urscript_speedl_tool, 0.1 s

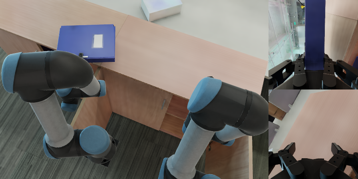R 411 1122 511, 49 60 63, 21 62 -76, 85. L -286 1116 684, 12 4 99, 2 100 -4, 35. Camera 1213, 0 91 41, 100 0 0

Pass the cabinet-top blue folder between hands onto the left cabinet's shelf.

speedl(in_tool([0.190, 0.198, 0.083, -0.58, -0.07, -0.34]), a=5) # right
rq_move(1) # right
speedl(in_tool([-0.271, 0.028, -0.077, 0.13, -0.57, -0.10]), a=5) # left
rq_move(255) # left
